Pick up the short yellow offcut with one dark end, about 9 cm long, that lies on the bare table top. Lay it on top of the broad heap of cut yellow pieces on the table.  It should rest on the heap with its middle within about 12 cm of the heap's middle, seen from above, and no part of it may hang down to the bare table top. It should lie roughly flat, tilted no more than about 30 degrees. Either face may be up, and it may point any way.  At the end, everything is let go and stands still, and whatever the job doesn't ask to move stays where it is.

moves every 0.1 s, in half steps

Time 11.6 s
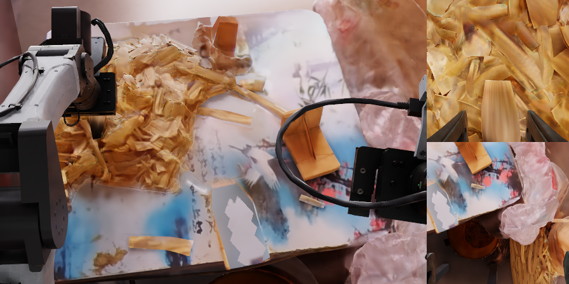C556 R554629319506588547599501484098 L447687394495589545600503506047

L503480492498500498505
L505450473498500498509
L505422457498500498506
L504398437498500500508
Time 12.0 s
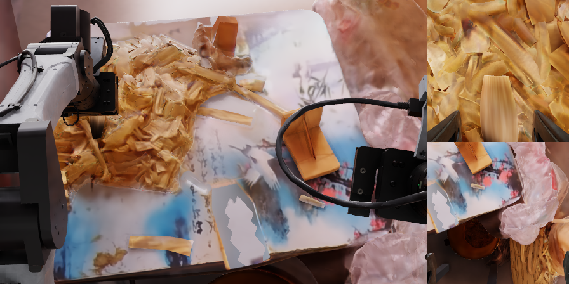C556 R554629319506588547599501484098 L448685392496590543600502506057

L505376423502500500506
L503390439
L503426455
L500466470
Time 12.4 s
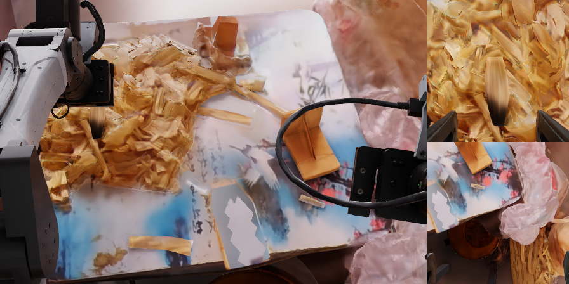C556 R554629319506588547599501484098 L448671387497588547600501505061

L499490474
L499488476
L499486478
L498484482
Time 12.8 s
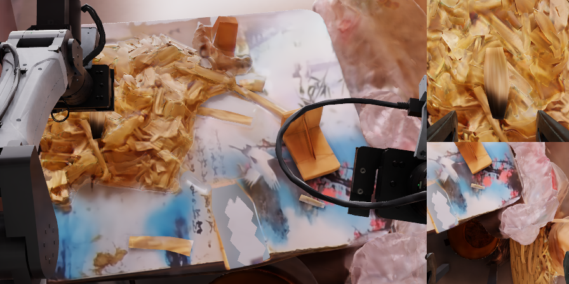C556 R554629319506588547599501484098 L448673385497590543600501505061

L499478490
L498476496
L498484500
L500496500
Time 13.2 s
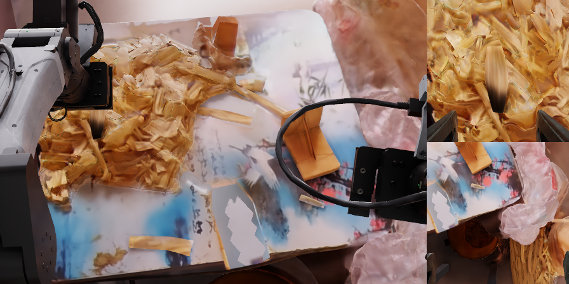C556 R554629319506588547599501484098 L448669384497589545600501505061

hold
L500506500
L500504502
hold
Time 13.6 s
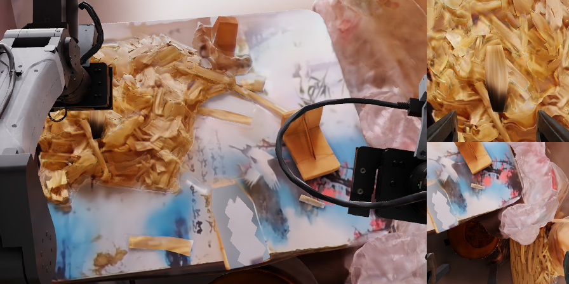C556 R554629319506588547599501484098 L448670384497589545600501505061

hold
hold
hold
hold
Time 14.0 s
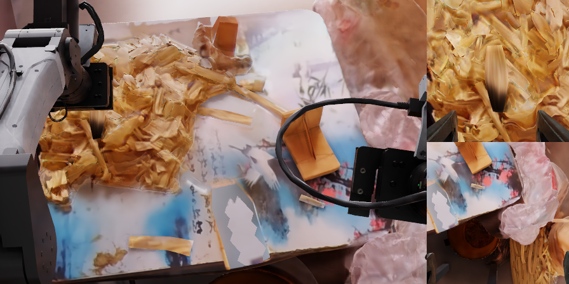C556 R554629319506588547599501484098 L448670384496589545600501505061

hold
hold
hold
hold
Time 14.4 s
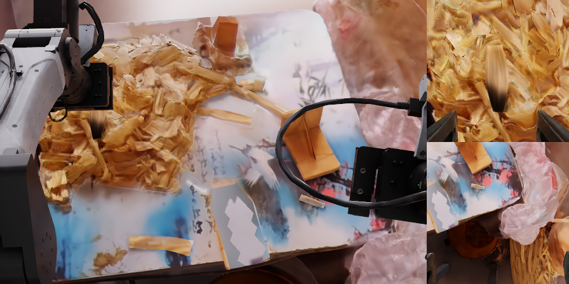C556 R554629319506588547599501484098 L448670384496589545600501506061

done
